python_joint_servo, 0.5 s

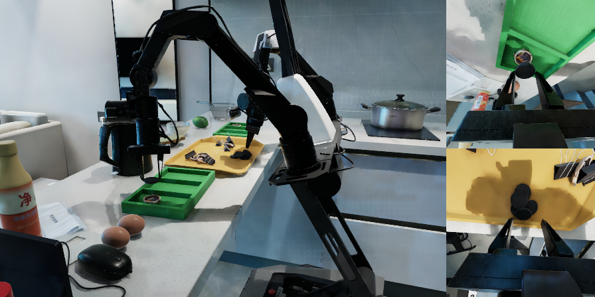R joints 66 132 -77 24 -33 52, 208 0 68, 27 -9 -96, 18 -97 14, 53. L joints 21 116 -73 31 4 78, 320 475 83, -9 14 -99, -85 -52 0, 37. Camera -152 1132 389, 37 -89 -28, -92 -38 0
right.servo_j([1.147, 2.309, -1.345, 0.415, -0.573, 0.901])
right.gripper.move(0.053)
left.servo_j([0.369, 2.032, -1.266, 0.539, 0.078, 1.363])
left.gripper.move(0.037)

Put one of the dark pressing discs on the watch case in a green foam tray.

right.servo_j([1.153, 2.359, -1.477, 0.546, -0.542, 0.949])
right.gripper.move(0.052)
left.servo_j([0.386, 2.050, -1.305, 0.568, 0.083, 1.341])
left.gripper.move(0.026)
